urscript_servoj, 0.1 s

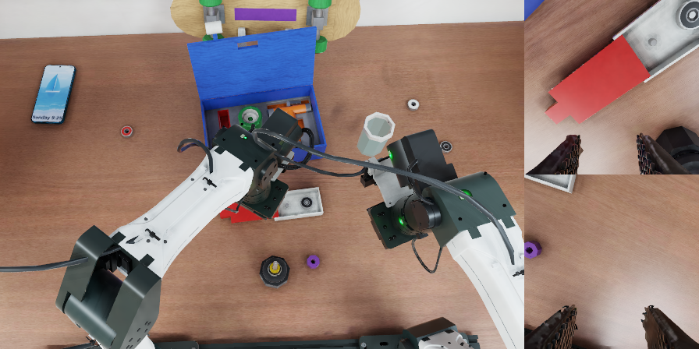R joints 15 68 63 -74 0 -7, 213 -192 177, 19 5 -98, 37 -93 3, 41. L joints -39 105 83 -65 -1 -7, 279 32 112, 6 -3 -100, -53 -85 -1, 36. Camera 23 20 891, 37 0 -93, -3 -100 -1
servoj([0.2574, 1.1917, 1.1058, -1.2882, -0.0039, -0.1287]) # right
rq_move(141) # right
servoj([-0.6741, 1.8316, 1.4483, -1.1267, -0.0180, -0.1221]) # left
rq_move(153) # left

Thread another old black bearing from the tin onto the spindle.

servoj([0.1022, 1.1538, 1.0713, -1.2501, -0.0542, -0.2251]) # right
rq_move(140) # right
servoj([-0.7390, 1.9732, 1.6096, -1.1667, -0.0152, -0.1443]) # left
rq_move(156) # left
